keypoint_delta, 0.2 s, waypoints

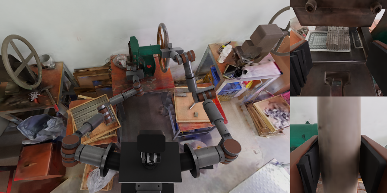R 167 853 850, -10 54 84, 99 -1 13, 30. L -95 1129 876, -12 47 87, 99 -1 14, 53. Camera 1508, 0 88 47, 100 0 0

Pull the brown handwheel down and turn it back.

R500498499460501495539500505 L499506511494502499503501500
